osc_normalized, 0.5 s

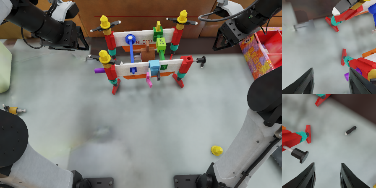R 424 -270 201, 15 20 -97, 50 -86 -10, 38. L 422 201 209, 32 -28 -90, -24 -95 21, 52. Camera 80 6 553, 43 -1 -90, -3 -100 0

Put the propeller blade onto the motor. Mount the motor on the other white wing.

[0.015, -0.025, -0.024, -0.020, 0.008, -0.099, 0.23, -0.006, 0.069, -0.030, 0.018, 0.034, 0.110, -0.06]
